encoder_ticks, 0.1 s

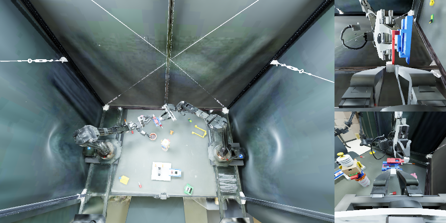R joints -47 29 -6 -98 -71 69, 235 37 219, -49 83 -26, 86 51 0, 15. L joints 38 -5 57 10 -52 86, 245 112 234, 48 -87 -2, 0 2 -100, 13. Camera -196 16 1252, 43 -2 -90, 1 -100 3
1519,2375,1978,938,1237,2833,15,2475,1986,2694,2158,1456,3025,13

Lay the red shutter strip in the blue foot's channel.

1519,2375,1978,938,1237,2833,0,2476,2004,2689,2158,1431,3031,0
